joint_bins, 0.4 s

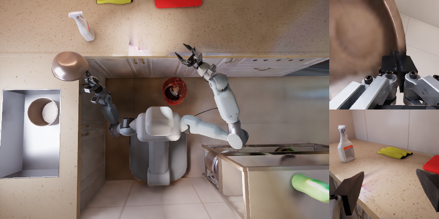R joints -41 -42 39 112 138 -15 -24, 444 -131 996, 70 71 -8, 71 -70 0, 71. L joints -110 65 112 -131 -66 -16 6, 348 443 929, 47 13 87, -25 -93 28, 3. Camera 20 8 1942, 8 -4 -100, -3 -100 4

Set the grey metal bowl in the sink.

128 128 128 128 128 128 128 177 161 117 72 104 129 174 117 0
